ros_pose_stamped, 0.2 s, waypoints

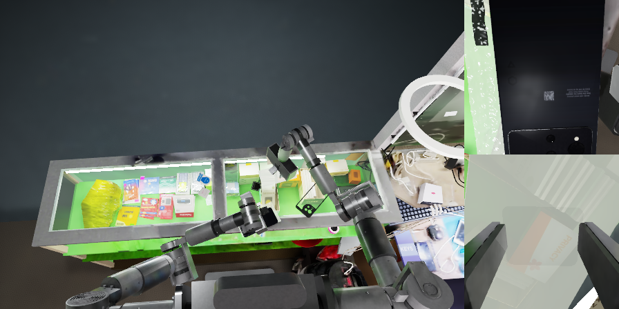R 563 -191 18, 0 0 -100, 86 50 0, 39. L 351 -73 47, 7 -20 -98, -95 -31 0, 80. Camera 31 45 1314, 44 -2 -90, -6 -100 -1
right_pose: {position: {x: 0.5632, y: -0.1906, z: 0.0184}, orientation: {x: -0.499, y: -0.867, z: 0.000, w: 0.000}}
right_gripper: {position: 0.0386}
left_pose: {position: {x: 0.3506, y: -0.0732, z: 0.0467}, orientation: {x: 0.806, y: -0.583, z: 0.087, w: 0.060}}
left_gripper: {position: 0.0799}

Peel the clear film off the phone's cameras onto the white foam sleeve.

right_pose: {position: {x: 0.5621, y: -0.1884, z: 0.0187}, orientation: {x: -0.498, y: -0.867, z: 0.002, w: 0.005}}
right_gripper: {position: 0.0325}
left_pose: {position: {x: 0.3503, y: -0.0730, z: 0.0465}, orientation: {x: 0.806, y: -0.583, z: 0.087, w: 0.060}}
